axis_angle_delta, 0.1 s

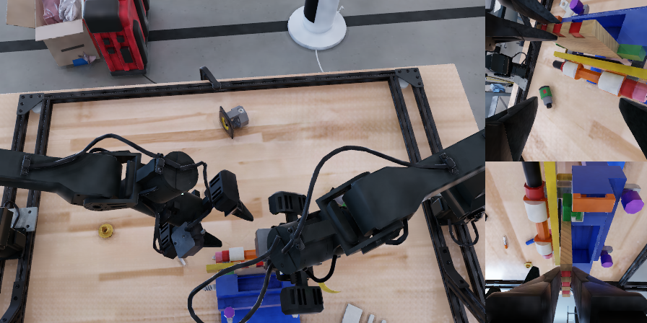R -116 -61 204, 0 50 -87, -100 -1 -1, 10. L -51 -1 188, -19 -73 -66, -30 68 -67, 79. Camera -271 -10 904, 44 -3 -90, -8 -100 -1

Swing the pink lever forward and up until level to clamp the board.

right position: -0.1 0.0 -0.6; rotation: 0.99 0.10 0.04 0.3; gripper: 0.0
left position: 0.0 0.0 0.0; gripper: 8.0
